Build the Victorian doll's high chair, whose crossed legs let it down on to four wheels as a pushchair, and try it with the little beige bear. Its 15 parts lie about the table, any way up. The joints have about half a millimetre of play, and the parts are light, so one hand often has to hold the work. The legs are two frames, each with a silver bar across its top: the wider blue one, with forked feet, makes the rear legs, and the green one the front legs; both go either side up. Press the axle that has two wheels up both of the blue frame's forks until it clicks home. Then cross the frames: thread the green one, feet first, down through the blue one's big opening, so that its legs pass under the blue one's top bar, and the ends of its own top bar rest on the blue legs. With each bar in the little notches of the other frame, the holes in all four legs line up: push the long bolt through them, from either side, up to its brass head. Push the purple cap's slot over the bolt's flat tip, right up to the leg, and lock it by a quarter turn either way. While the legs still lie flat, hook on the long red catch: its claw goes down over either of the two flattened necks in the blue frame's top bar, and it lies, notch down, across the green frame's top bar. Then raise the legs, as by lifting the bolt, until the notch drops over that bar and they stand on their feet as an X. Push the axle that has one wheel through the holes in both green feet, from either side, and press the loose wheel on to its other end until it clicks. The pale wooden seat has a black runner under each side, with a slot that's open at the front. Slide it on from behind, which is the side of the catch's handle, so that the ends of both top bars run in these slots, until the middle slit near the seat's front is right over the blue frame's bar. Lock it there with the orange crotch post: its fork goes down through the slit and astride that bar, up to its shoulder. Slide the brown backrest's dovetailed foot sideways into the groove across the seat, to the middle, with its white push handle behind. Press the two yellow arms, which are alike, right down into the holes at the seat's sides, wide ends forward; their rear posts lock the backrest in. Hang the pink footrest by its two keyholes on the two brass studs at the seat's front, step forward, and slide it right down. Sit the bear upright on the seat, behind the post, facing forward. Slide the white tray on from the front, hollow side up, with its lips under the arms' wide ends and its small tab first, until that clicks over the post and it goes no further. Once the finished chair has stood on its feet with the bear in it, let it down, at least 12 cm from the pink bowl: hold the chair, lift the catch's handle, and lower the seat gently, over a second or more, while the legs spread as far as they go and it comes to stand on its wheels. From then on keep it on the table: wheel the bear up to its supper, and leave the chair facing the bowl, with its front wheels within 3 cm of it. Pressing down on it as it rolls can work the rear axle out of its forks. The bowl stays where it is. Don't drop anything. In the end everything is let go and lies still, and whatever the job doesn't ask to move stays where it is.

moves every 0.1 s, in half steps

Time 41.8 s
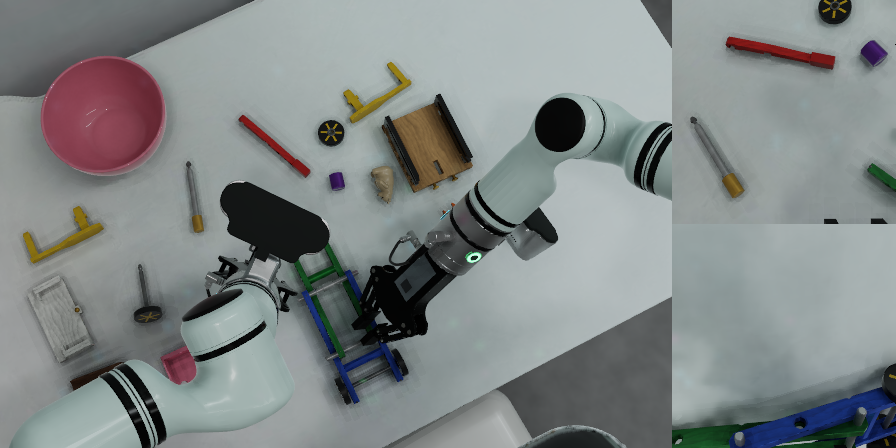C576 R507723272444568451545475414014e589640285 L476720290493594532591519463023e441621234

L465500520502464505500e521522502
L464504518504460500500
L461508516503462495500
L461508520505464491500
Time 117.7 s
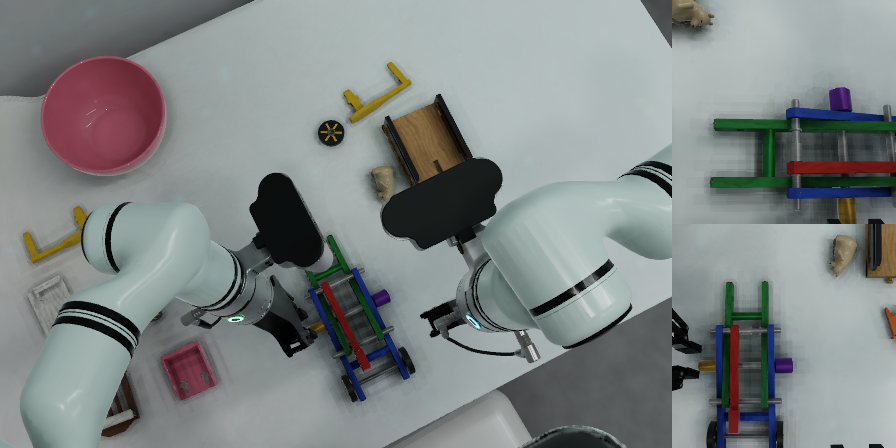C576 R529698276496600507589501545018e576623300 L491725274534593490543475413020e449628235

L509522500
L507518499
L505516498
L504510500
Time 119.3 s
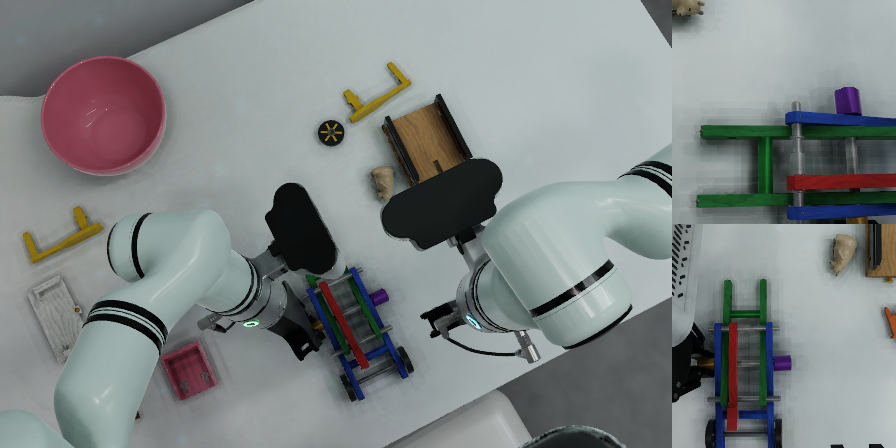C576 R529698276496600507589501545018e575623300 L493731274534594490542475413012e454629237

hold
hold
hold
hold
L500478500
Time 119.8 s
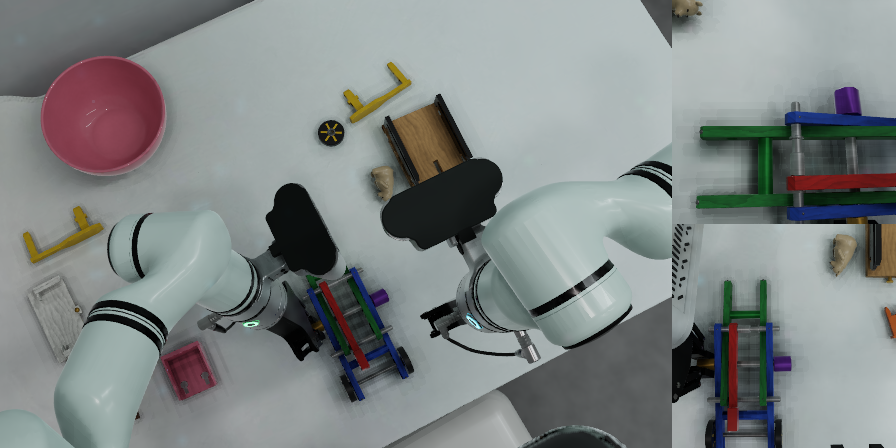C576 R529698276496600507589501545018e575623300 L493731274534594490542475413012e454629237

L500458500
L496450503
L495454502
L496456503
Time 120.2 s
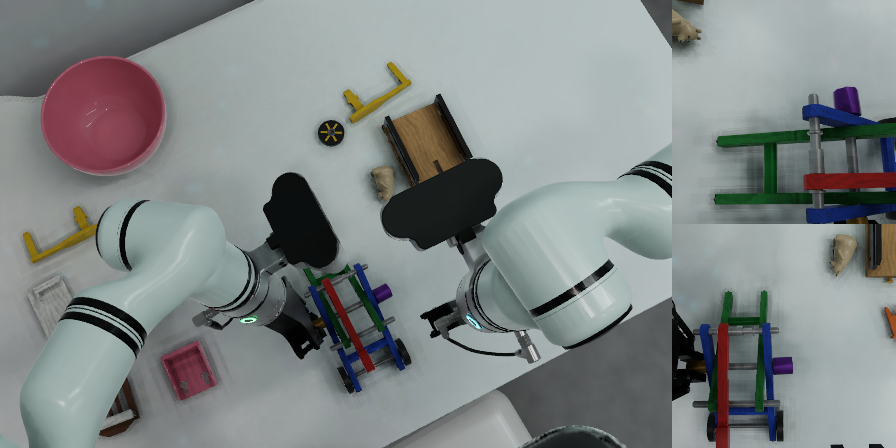C576 R529698276496600507589501545018e575623300 L493722273534593489542475413012e448625236

L496456503
L498460504
L498468504
L501484503
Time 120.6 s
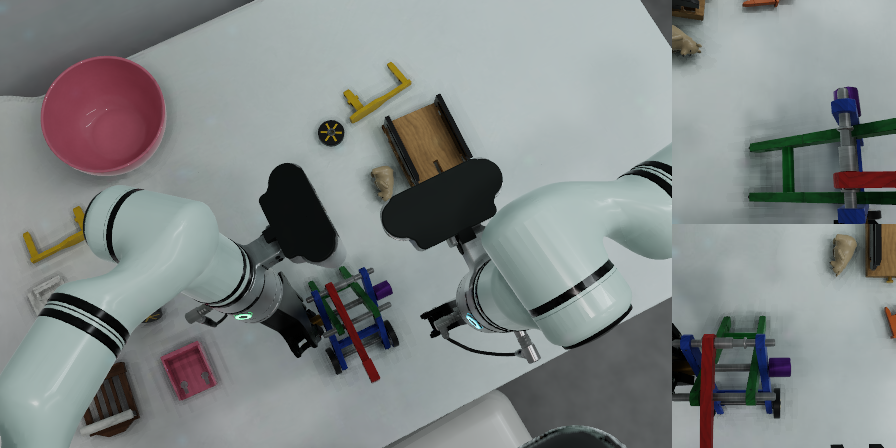C576 R529698276496600507589501545018e575623300 L493715274534594489542475413012e445622236

L501496503
L501504503
L501508503
L502506501
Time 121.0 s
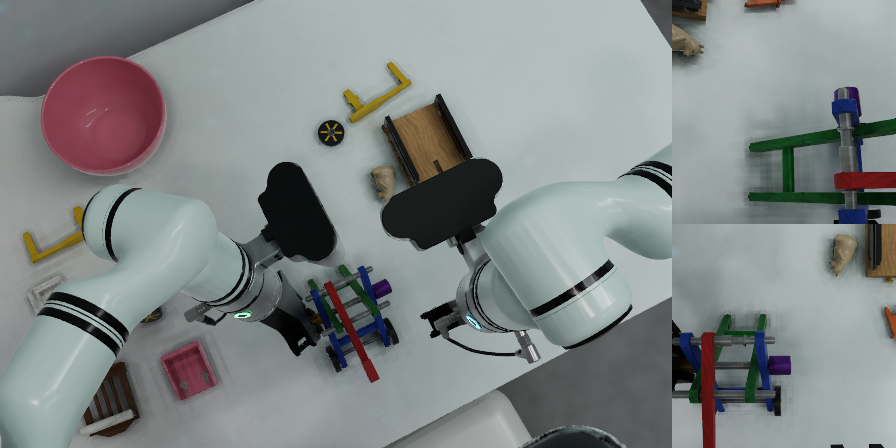C576 R529698276496600507589501545018e575623300 L493715274534594490542475413011e445622236

hold
hold
hold
L500502500500500500514
L500502500500500500508
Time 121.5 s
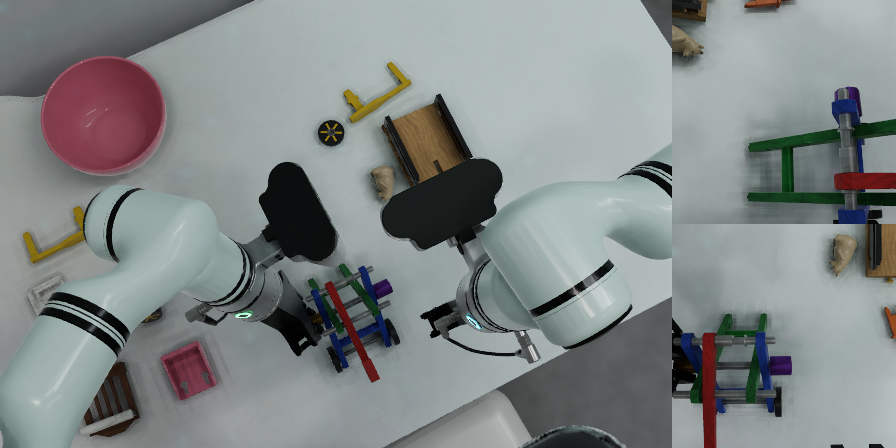C576 R529698276496600507589501545018e575623300 L493716274534594490542475413016e445622236

L500500500500500500506
hold
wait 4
L495486502
L489470504
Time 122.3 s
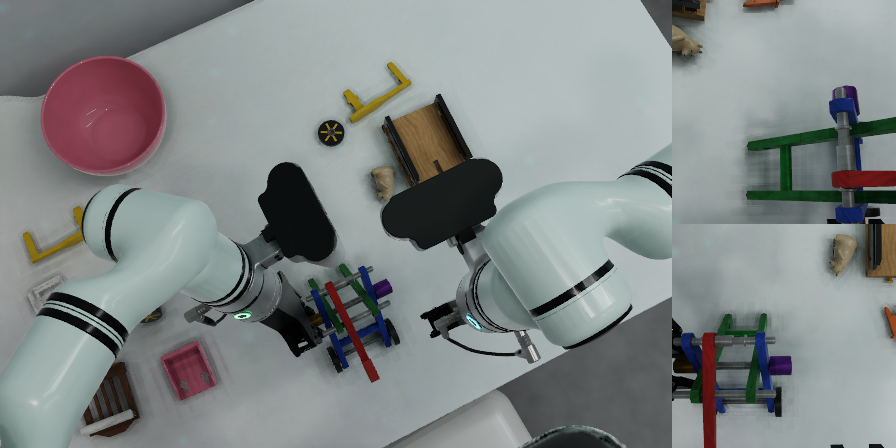C576 R529698276496600507589501545018e575623300 L493715274534594489542475413020e445622236

L482452504500500500525
L478442504500500500525
L467438494502500501517
L459440484
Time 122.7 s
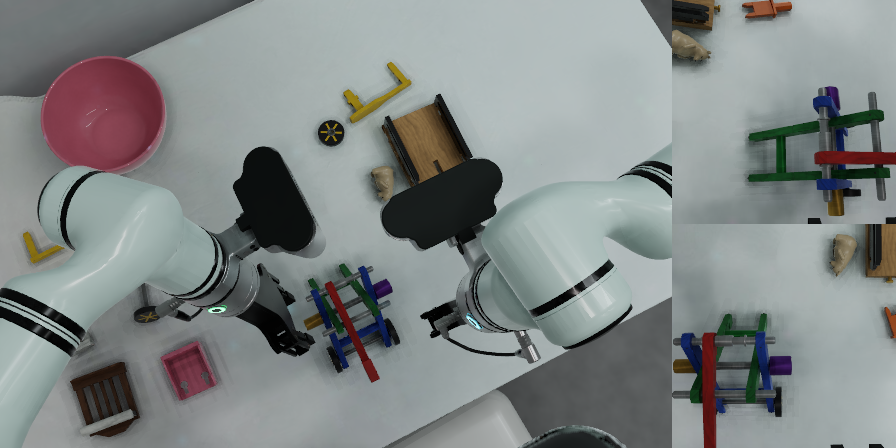C576 R529698276496600507589501545018e575623300 L487703273534594490542475413044e438616234

L461454480
L459458479
L458452472
L457456474
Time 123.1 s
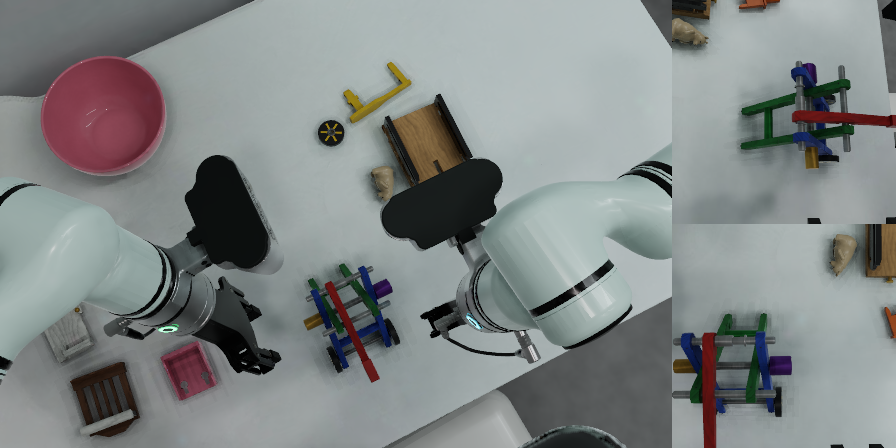C576 R529698276496600507589501545018e575623300 L481695269534594490542475413044e431612230

L455460470
L455462466
L456464468
L473478482
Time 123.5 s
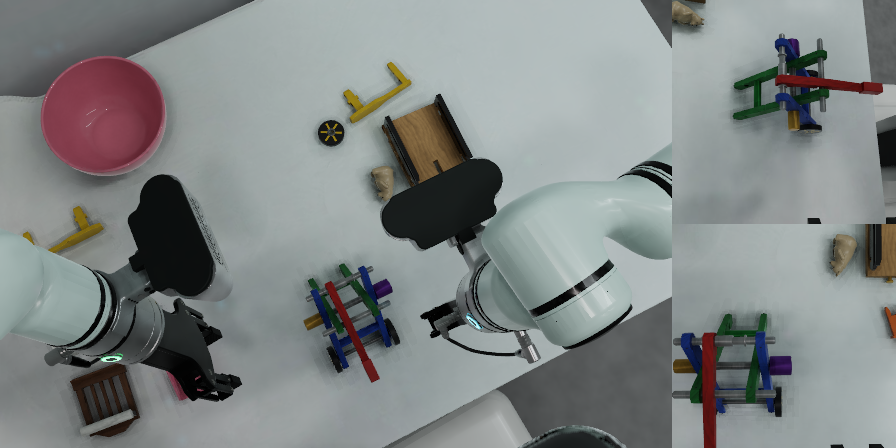C576 R529698276496600507589501545018e575623300 L472688263534594490542475413044e424607223

L480486483
L481490479
L476490481
L481490484
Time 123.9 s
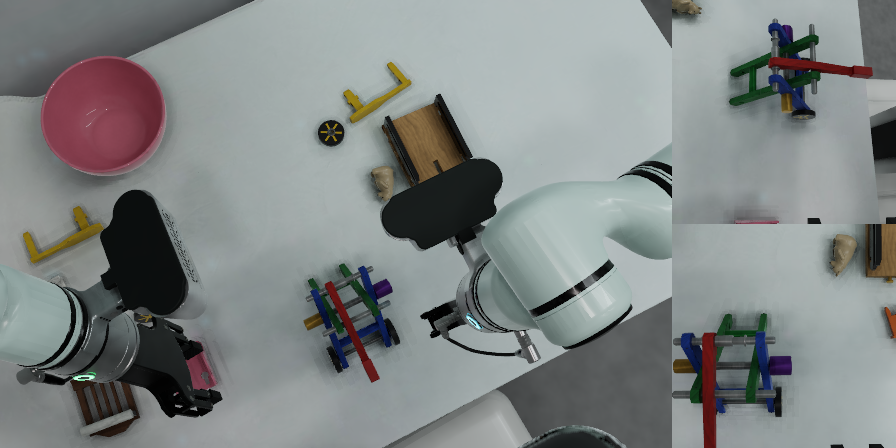C576 R529698276496600507589501545018e575623300 L467685259533594490542475413044e421606218

L486492488
L488494489
L489494490
L490494488
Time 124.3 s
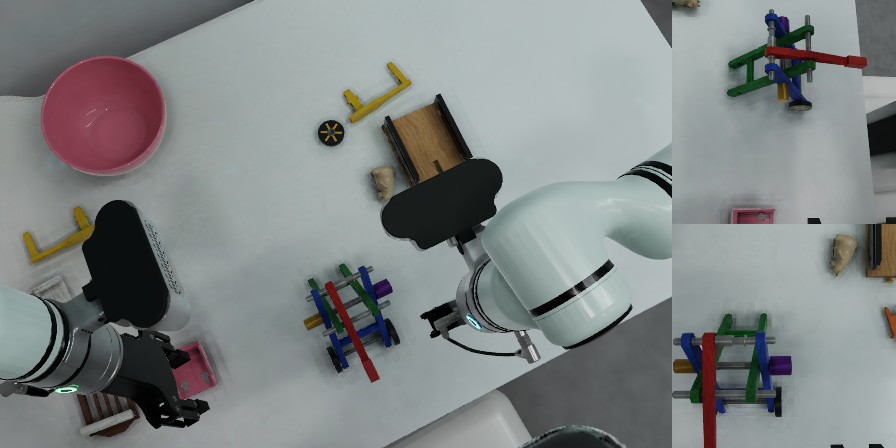C576 R529698276496600507589501545018e575623300 L465684257533594490542476413044e419605216

L489494490
L492494494
L497496496
hold
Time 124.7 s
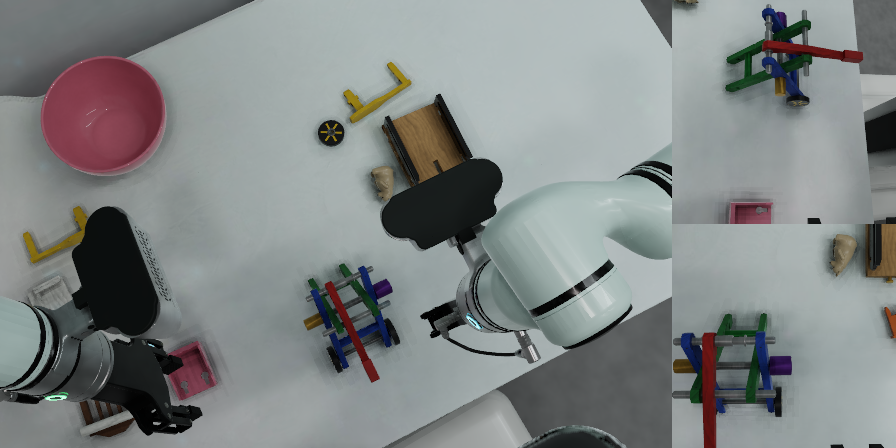C576 R529698276496600507589501545018e575623300 L464684255533594490542475413044e418604214

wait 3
L502498501e500500500
L512498504503500495500e499500497
L524498506505500489500e497498492
L536496509508500484500e495498488
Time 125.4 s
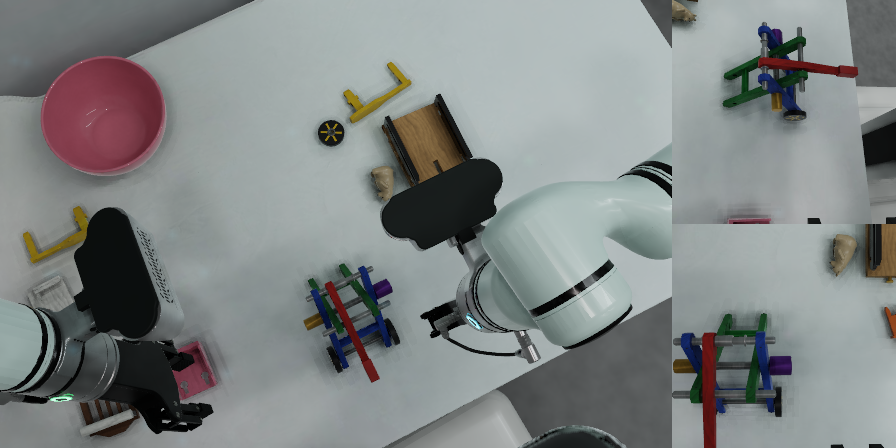C576 R529698276496600507589501545018e575623300 L466683256537593492541476412044e418604214

L546492512510500480500e494498486
L554488516512496477500e492496480
L560482519514494473500e489496477
L562476523517492471500e489494472
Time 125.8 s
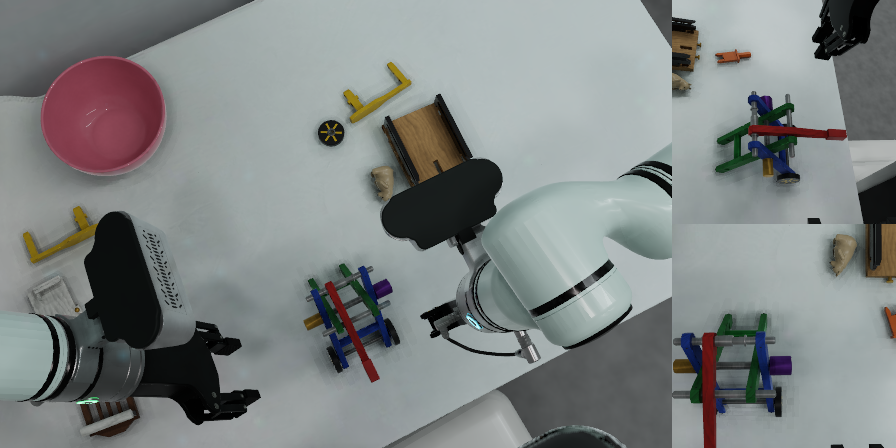C576 R529698276496600507589501545018e575623300 L479680260554584502538477410044e416603209

L562470529518488469500e489494470
L554464534518482469500e489494468
L544460545518476469500e490492466
L533458550517472471500e490490466
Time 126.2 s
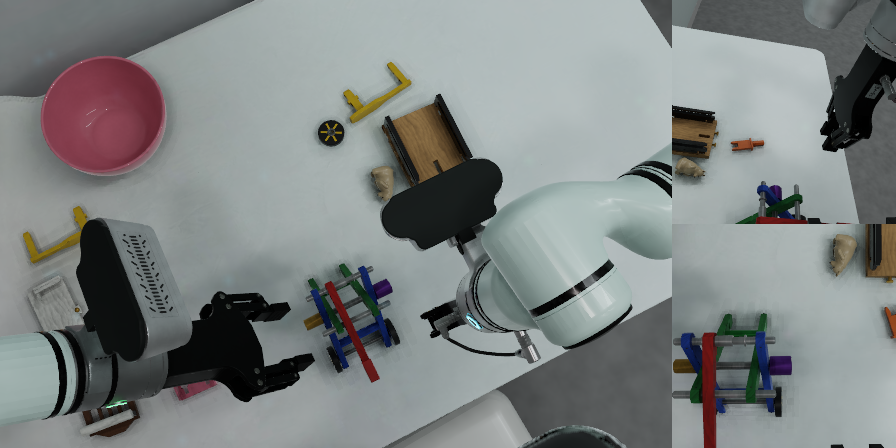C576 R529698276496600507589501545018e575623300 L490672268570568521545480413044e414602203

L514460556515466474500e491490464
L494464560514460476500e492488462
L472472560512454481500e493486461
L448486559507450486500e493486461
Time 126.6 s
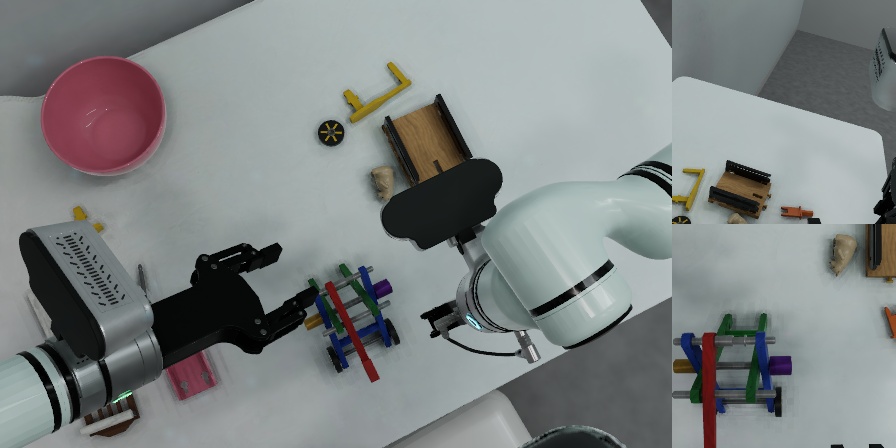C576 R529698276496600507589501545018e575623300 L488665281570553548565480427044e413599195

L428500553505448491500e497486462
L405518541498444495500e497486462
L391532525493444501500e498484463
L377550504488444505500e500484464
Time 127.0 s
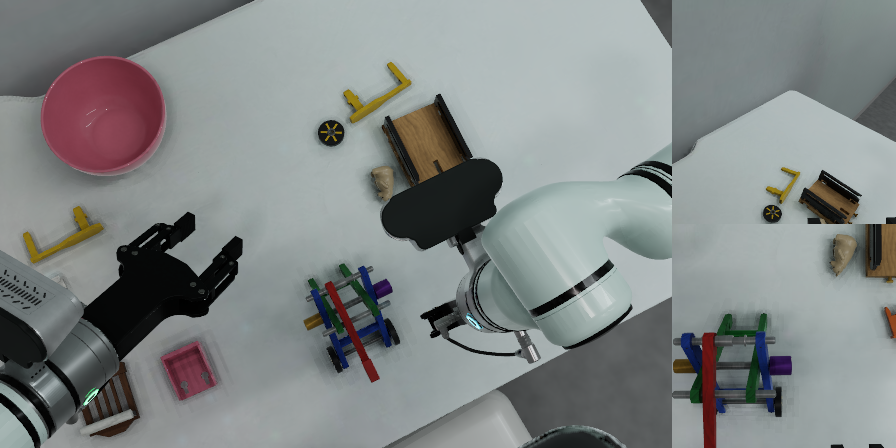C576 R529698276496600507589501545018e575623300 L469668289547553571588478457044e412597188

L371560484486448511500e499484466
L370572461478448511500e502482470
L374572443475452514500e501482471
L382574422473456513500e503486472
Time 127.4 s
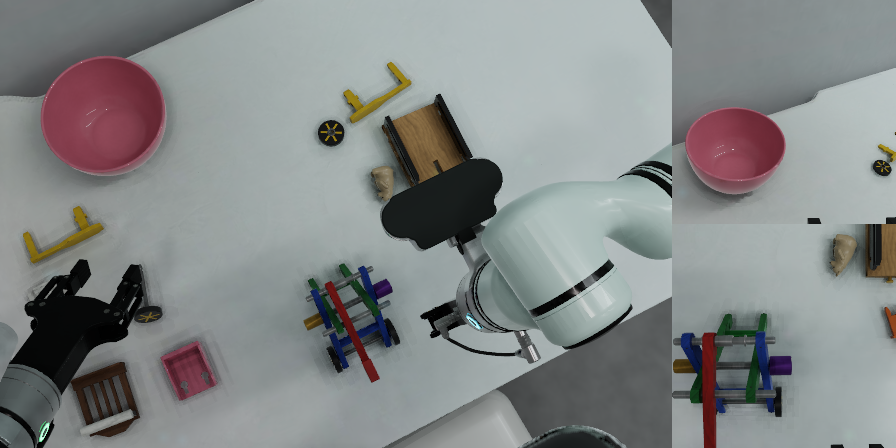C576 R529698276496600507589501545018e575623300 L443682281516566573598484493044e412593182

L393572410471458512500e504486475
L406566403472468515500e504488479
L423554405471472512500e503488481
L436546409474476511500e503490486
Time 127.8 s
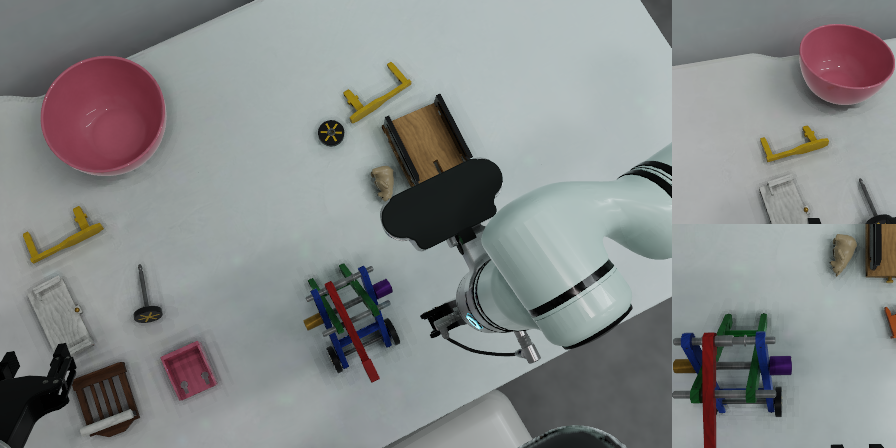C576 R529698276496600507589501545018e575623300 L425695262494580560598494518044e413591178

L456534424480480508500e502492487
L469524442486488506500e502494492
L482514464492494503500e501496494
L492506485e501498498
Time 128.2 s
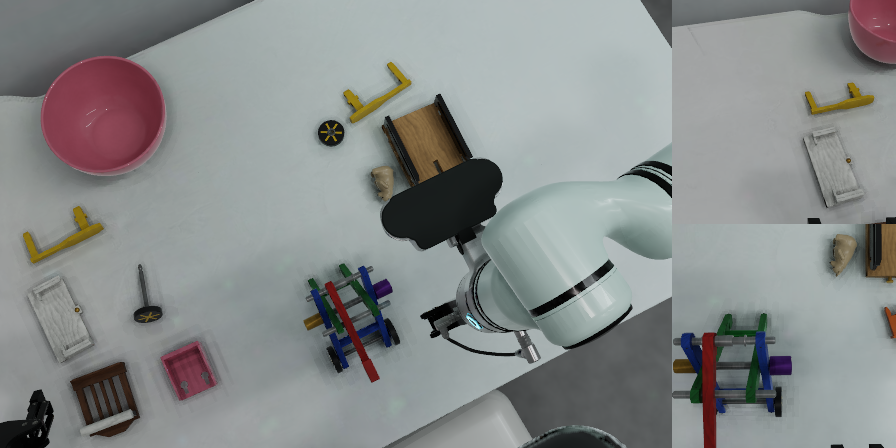C576 R529698276496600507589501545018e575623300 L420699252487584552597500526044e413590177

L497502496
hold
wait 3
L523510512
L548518524
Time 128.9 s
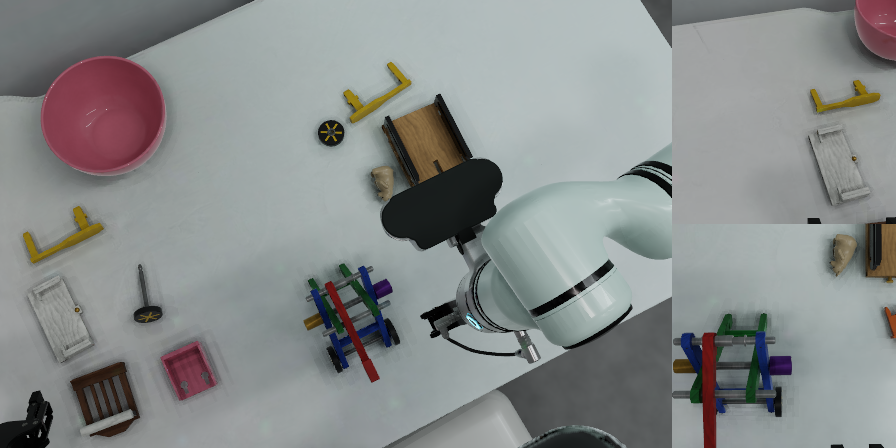C576 R529698276496600507589501545018e575623300 L421700253485584551596501527044e413593178

L570530535
L564538537
L560544537
L536528525
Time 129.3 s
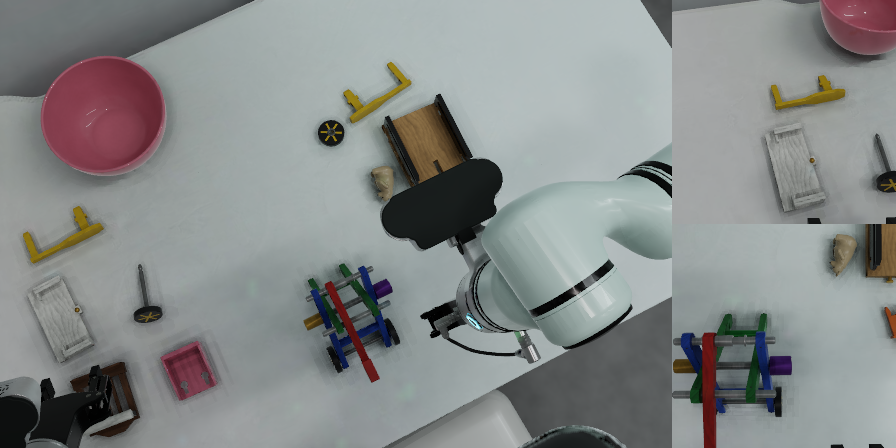C576 R529698276496600507589501545018e575623300 L433707259486585552597500526044e414606185

L536530525e515558514
L535542529e523572521
L551550533
L536534523
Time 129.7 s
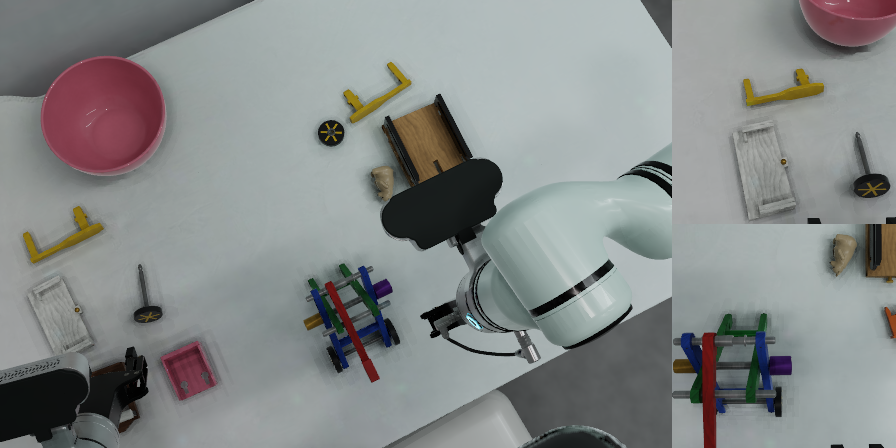C576 R529698276496600507589501545018e575623300 L439714265486584552597500526044e417618189

L528526521
L520528519
L522526518e522538509
L520522514e521534504
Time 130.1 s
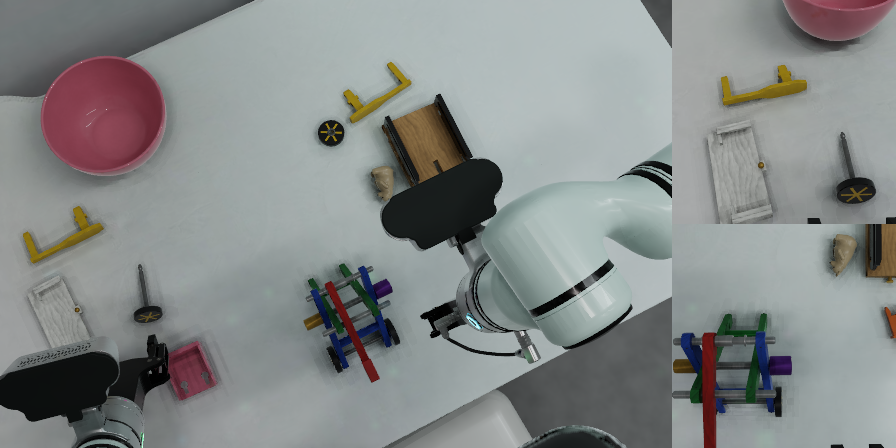C576 R529698276496600507589501545018e575623300 L443719268486584552597500525044e421624192

L515518510
L510514507
L509512509
L509512509
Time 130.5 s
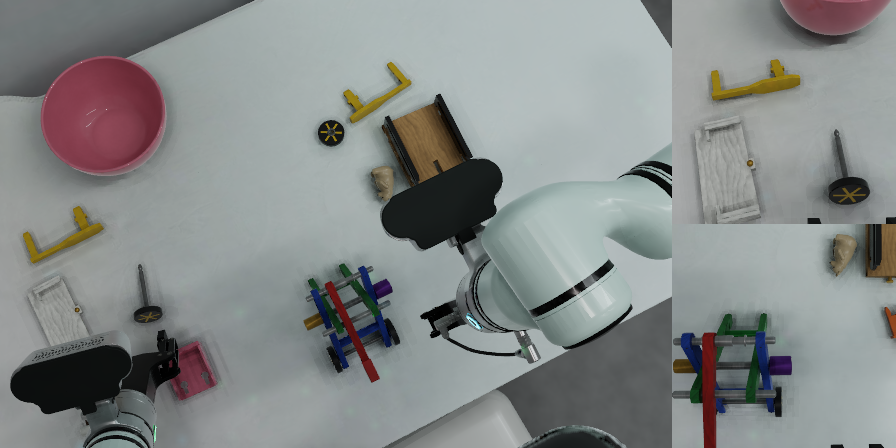C576 R529698276496600507589501545018e575623300 L444722269486585552597500526044e423627193

L509512509
L510512507
L509506505e511516496
L507502504e507512495
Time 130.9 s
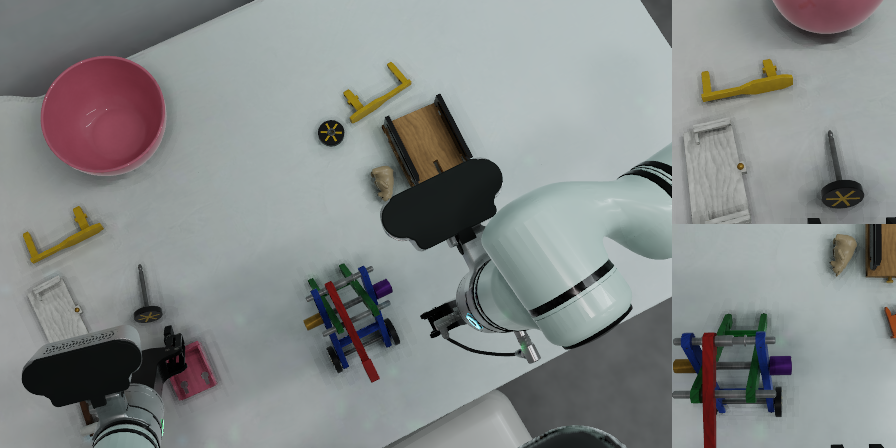C576 R529698276496600507589501545018e575623300 L446724271486584552597500525044e424629194

hold
hold
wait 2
L496502516
L491504531498498499500
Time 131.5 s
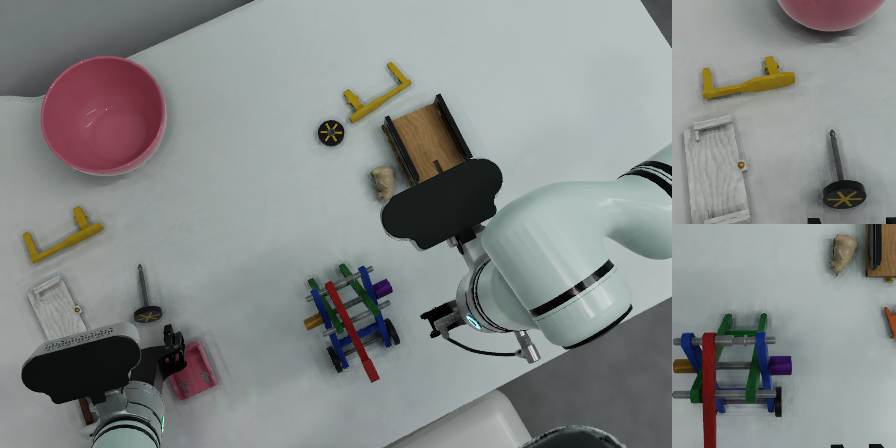C576 R529698276496600507589501545018e575623300 L445724272486585551596500527044e425630195

L493510537
L497518528
L501522516
L501518512
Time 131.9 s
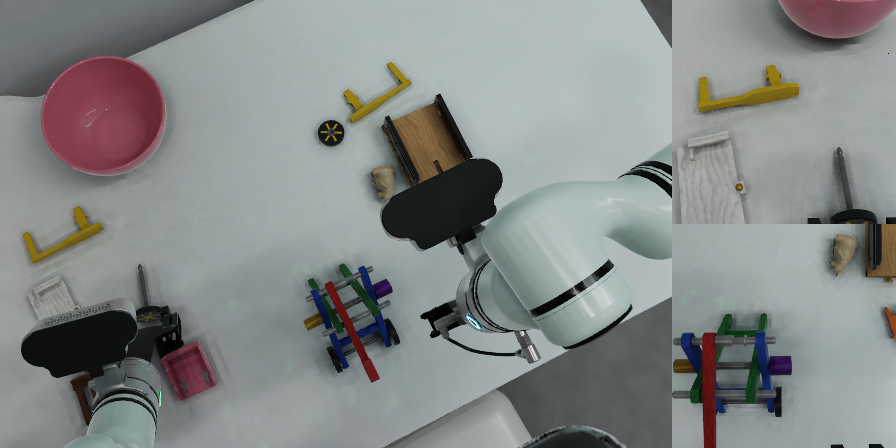C576 R529698276496600507589501545018e575623300 L444727277486585551596500527044e426631199

L502514510
L502512510
L502512510
L503512508
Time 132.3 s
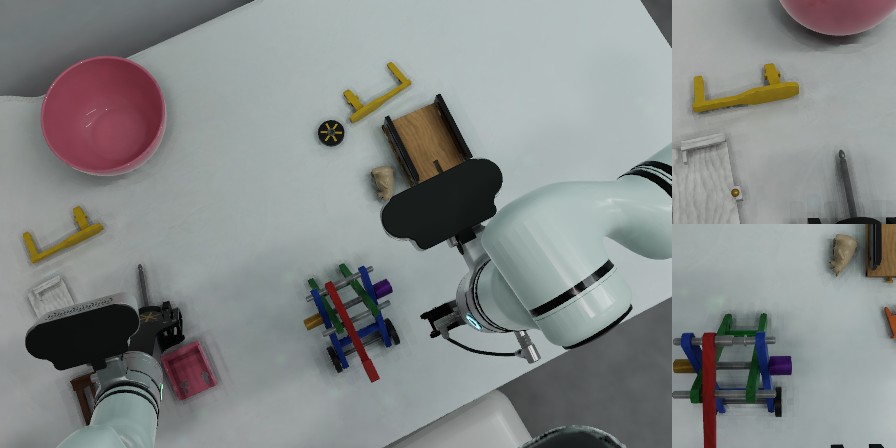C576 R529698276496600507589501545018e575623300 L444730279486585551596500527044e427632200

L501512507
L502508505
L503504504
hold
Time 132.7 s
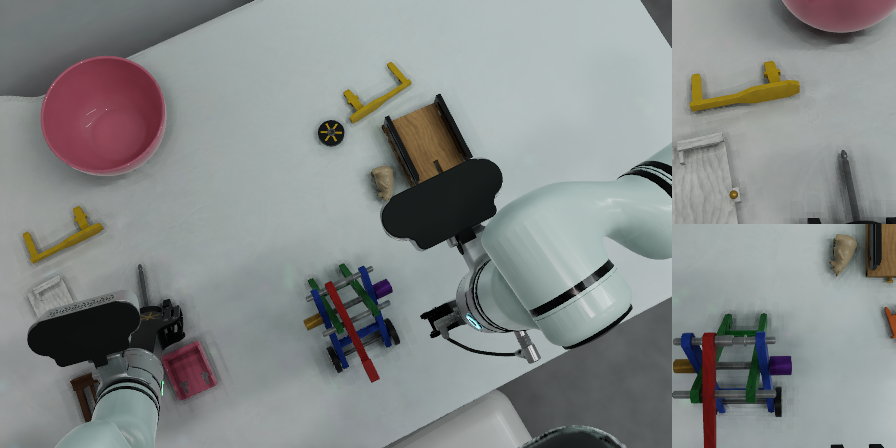C576 R529698276496600507589501545018e575623300 L443732279486585551596500527044e428633201

L502500501500502500460
L502500501500502500460
L502500501499500502468
L500500500499500502469
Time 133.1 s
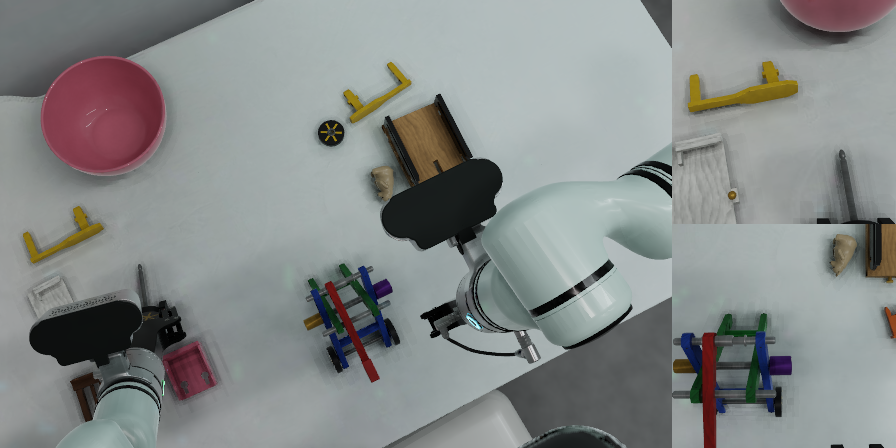C576 R529698276496600507589501545018e575623300 L444732279486585551596500527032e428633201

L502500501500500500469
hold
hold
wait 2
R498502517499484506508 L498482499
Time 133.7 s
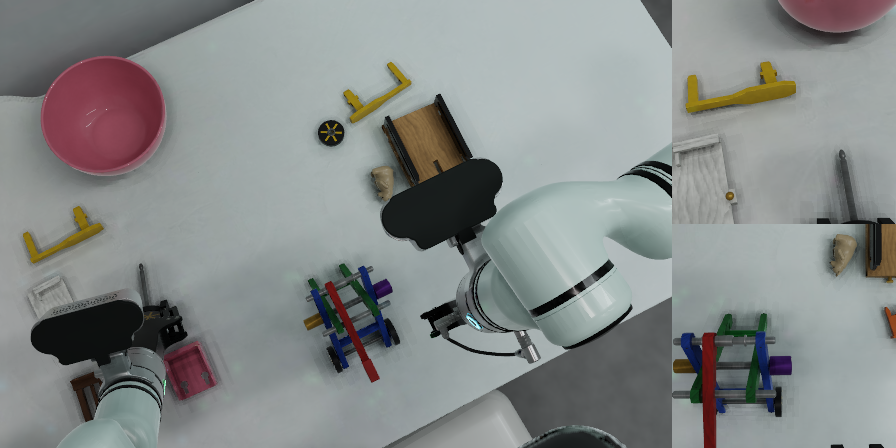C576 R529698276496600507589501545018e575623300 L444732280486585551596500527032e428633201

R495506536498470513508 L500464500
R504510545500468513505 L502450505508510502490
R510514541502470514500 L503448504514520503490
R510518539502470514500 L506458496518526505490
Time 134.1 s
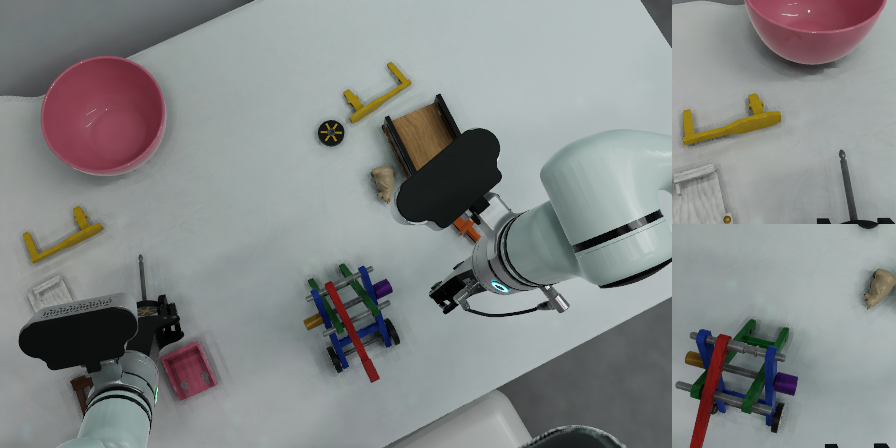C576 R529700284483598504572510569025e591618300 L445722280490581557598500518032e424628197

R508522538502468514500 L510466494520530506490
R501524538502468514500 L520476492518532505490
R500524536502470514500 L520480492518530505490
R493526535503470515500 L524484492516532504490
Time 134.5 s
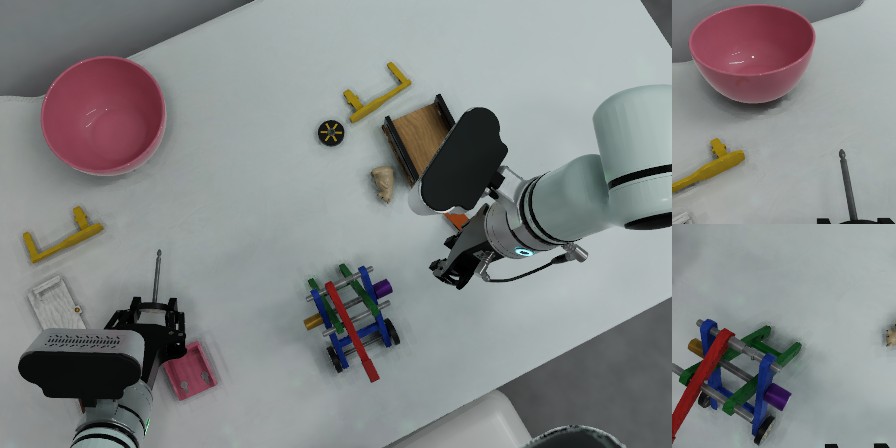C576 R528705292471596500550515585025e603616298 L450717280502572569600502495032e423627186

R490528533503470515500 L522488491516532504490
R485528529505470516500 L522496493514534503490
R482528527507472517500 L525502490511534501490
R477530522507472517500 L527508491506536501490
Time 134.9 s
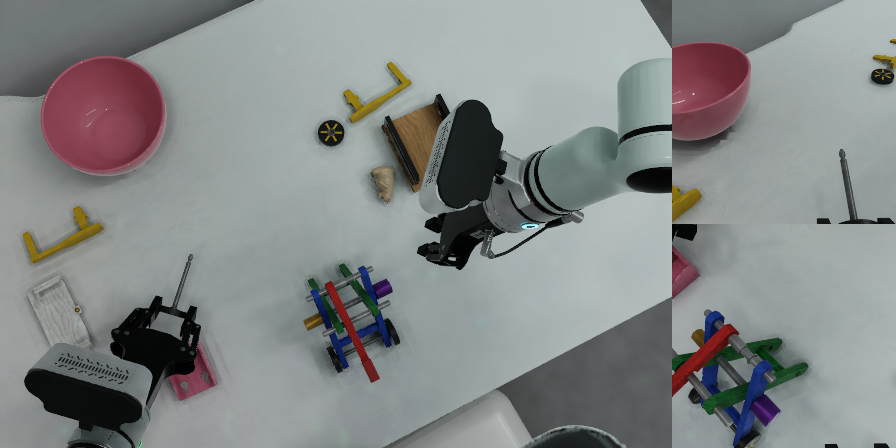C576 R524710297460592497526515596025e606616296 L455716278519566573595505471032e424628180

R471530521507470517500 L530510493504536500490
R464530518509470518500 L530514498502536501490
R461530516510472516500 L534518499502538501490
R456530511512472517500 L534522499500538500490
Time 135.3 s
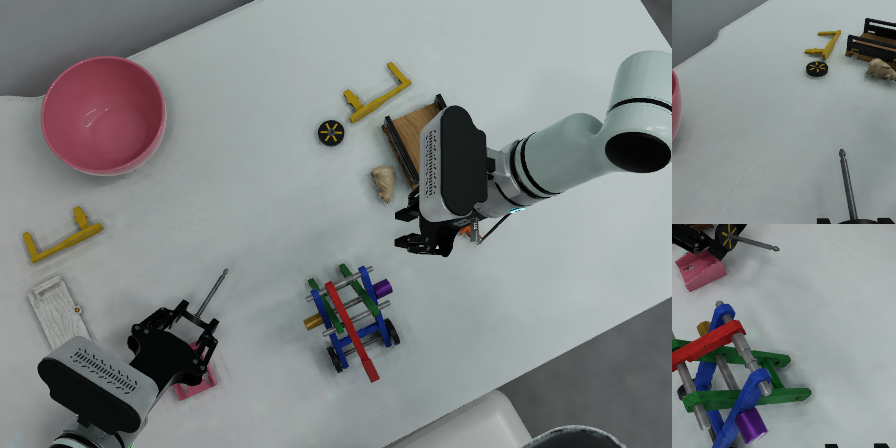C576 R516716301450587493500508600025e604620295 L461720277537566566584506447032e424628184

R453530510511472519500 L534524499497538501490
R447530507511474519500 L532524503496538503490
R444530508511476519500 L535526502496538503490
R440528503512474520500 L534528504495538504490
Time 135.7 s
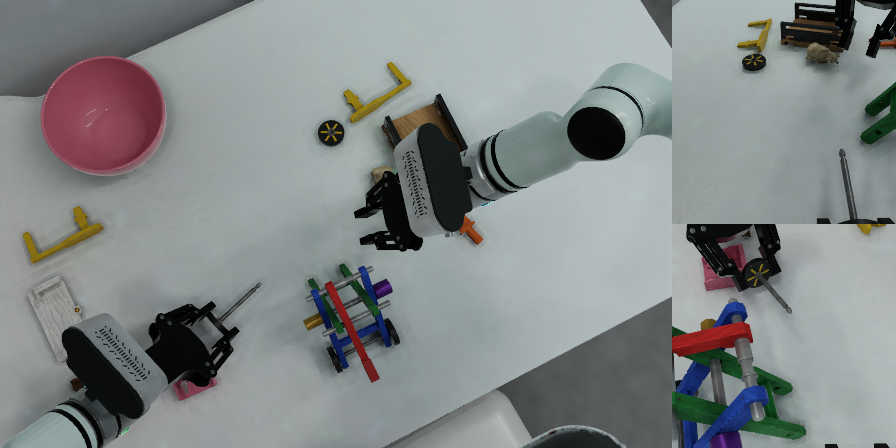C576 R507721303442581490480498598025e599628292 L466725276550568554570506429032e425630195

R446528500511478519500 L532526503496534503490
R463520497505488512500 L522514505497524501490
R471516496504492509500 L521512504497520501490
R470514498508488511500 L520512506499520502490
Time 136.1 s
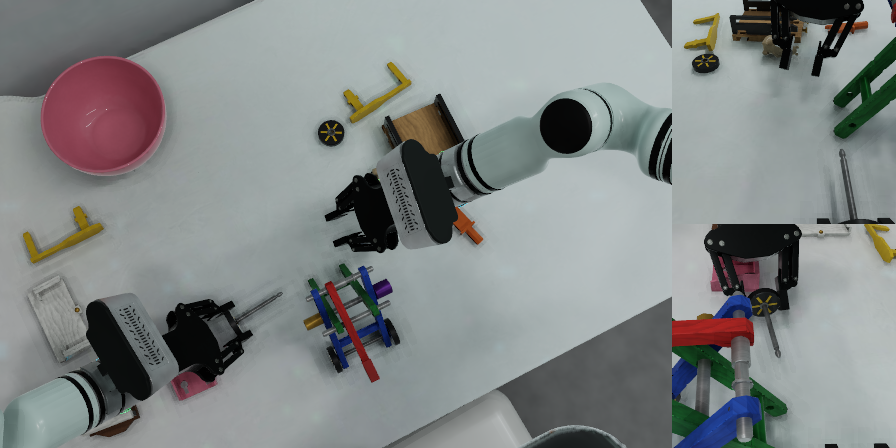C576 R498726303435575488467486593025e591637288 L471729277558570541553505416032e430632207

R471514496506488510500 L522512505497518501490
R477512497504490509500 L518510505497516501490
R483506498504494506500 L513506505500512500490
R492502498 L513502505
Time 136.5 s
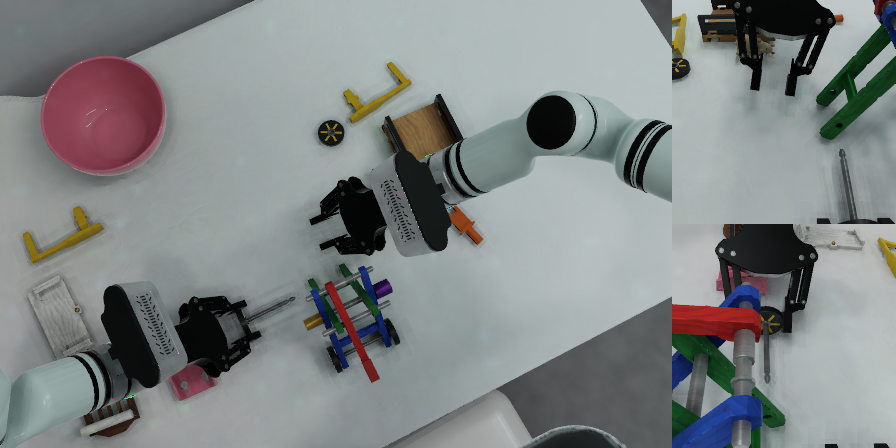C576 R494728303432572486462481591025e587640286 L473731277561571535545505411032e434633214

R496500500 L517498506
L516498508
L517498506
L517500506497502501490
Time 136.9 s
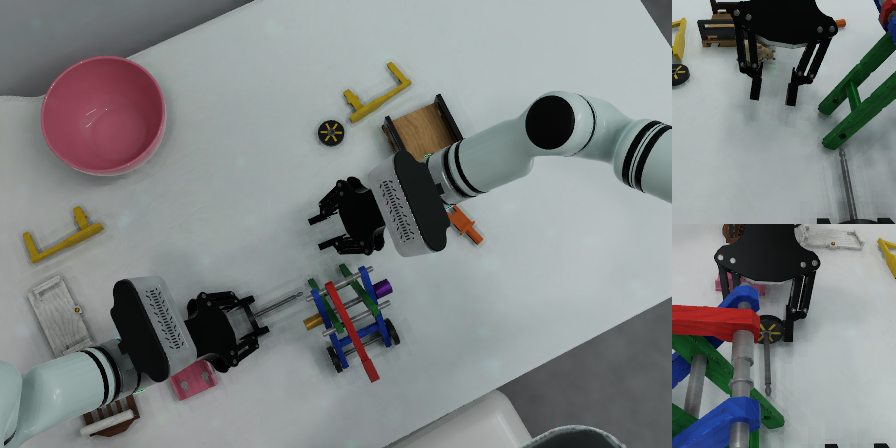C576 R494728303432572486462481590025e586640286 L476731278561571534545504411032e435634215

L513500505
L507498504
hold
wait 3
R529492501502498505500
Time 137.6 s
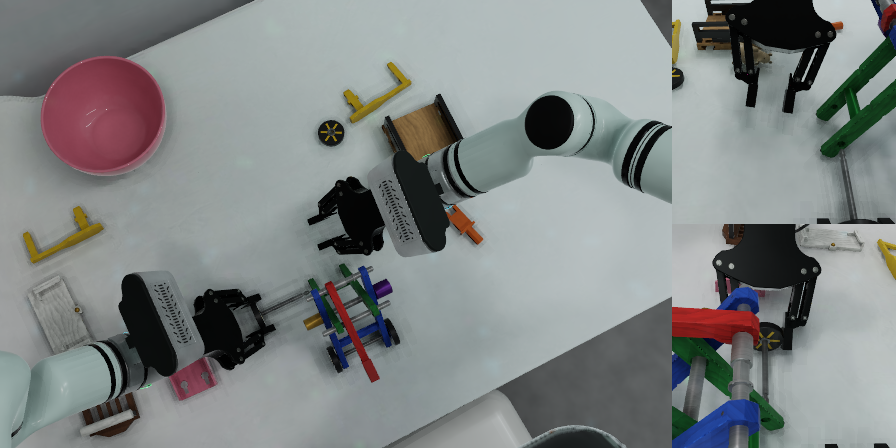C576 R494727302431571486461480590025e588640285 L477731279562571533544504410032e435633216

R555482501504496509500 L500498500501498498490
R578486506504498511500
R576486505505496512500
R579490504504496511500
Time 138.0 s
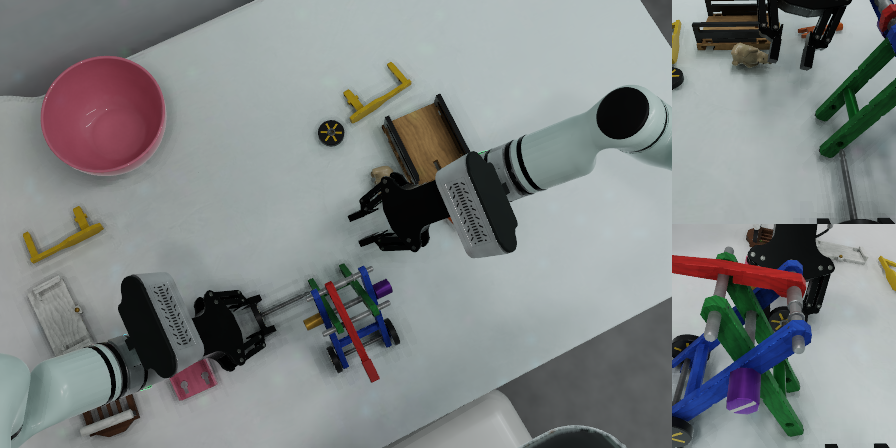C576 R506724303427567486460474588025e597641281 L477731279562571534545503411032e435634215

R550494503501498507500
R548492493504498513500
R556484482511492522500
R562494480505496516500
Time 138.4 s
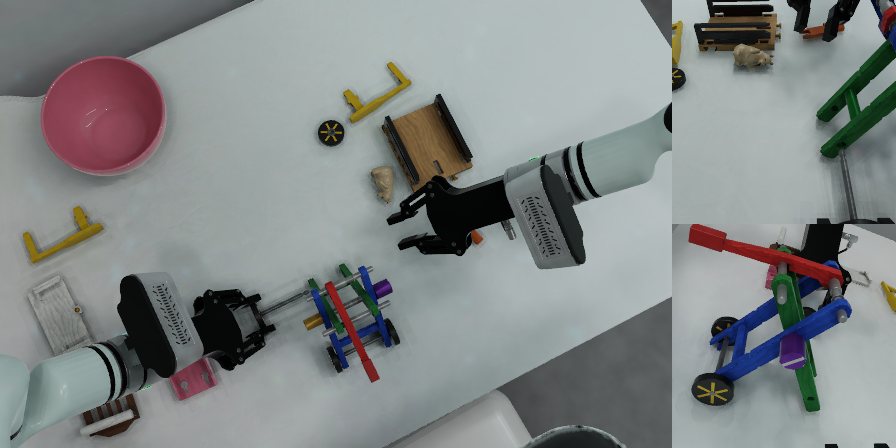C576 R518721301420558485458463583025e604642274 L477731279562571534545503411032e435633215

R518494464508496520500
R483492444513492527500
R483498449506496519500
R473502466503500513500
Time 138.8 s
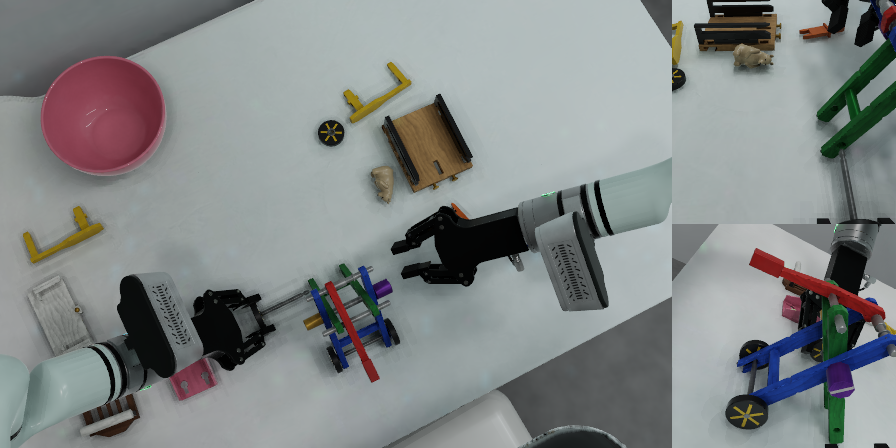C576 R516720293413547486461451578025e604646267 L477731279562571534545503411032e435634215

R456504471505498512500
R459506470504498509500
R466510483
R471512492
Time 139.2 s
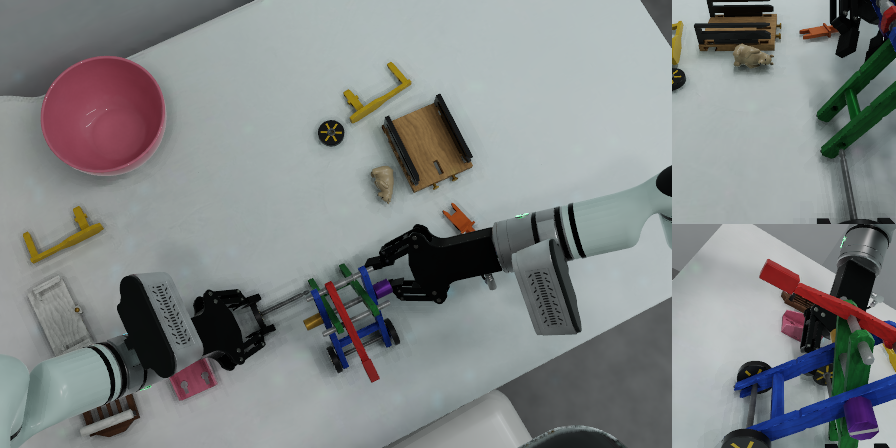C576 R509721288411543486463447576025e599649265 L477731279562571534545503411032e435634215

R471512494501500503500
R486508497
R487506498
R485506499
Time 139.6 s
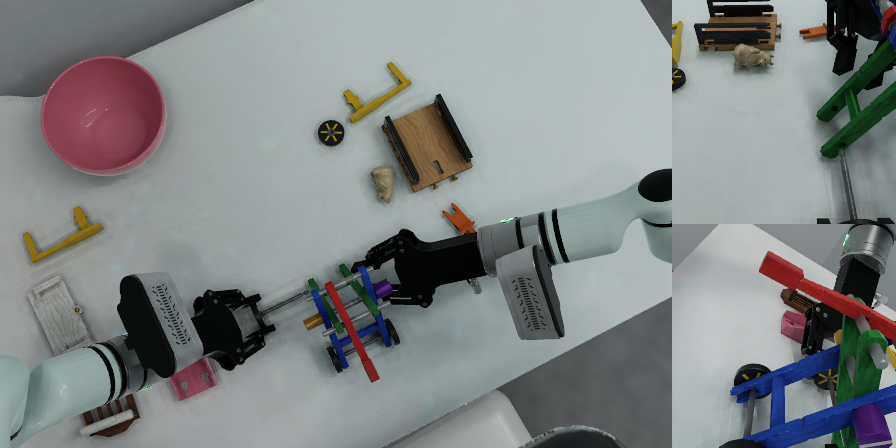C576 R505723288410542486463446576025e596650265 L477731279562571534545503411032e435634215

R483508498
R492506498
R492504498
R489506499
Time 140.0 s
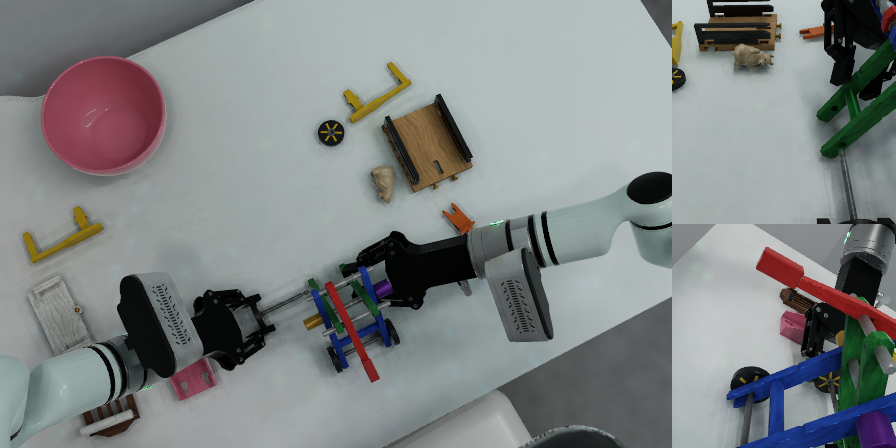C576 R503724287410542486463446576025e594651265 L477731279562571534545503411032e435634215

R486508497
R491506500
R496502500
hold
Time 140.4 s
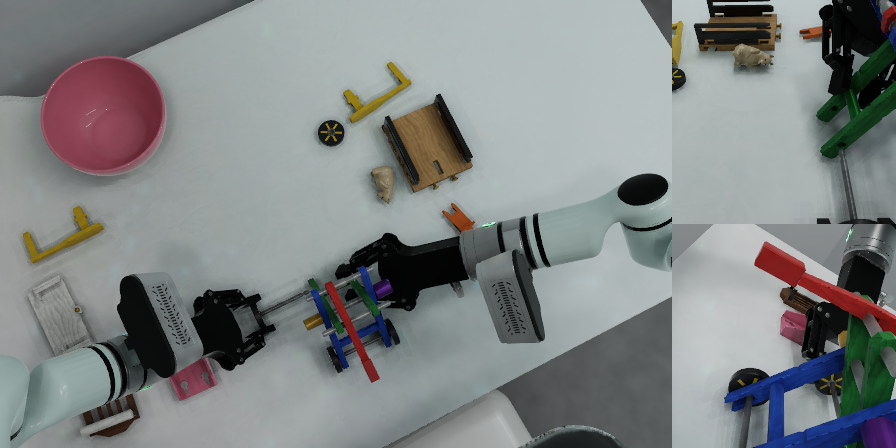C576 R501724287410542486463446576025e592651266 L477731279562571534545503411032e435634215

R500502500500500500475
R500500500500500500475
R500500500498500499486
R500500500500500500488
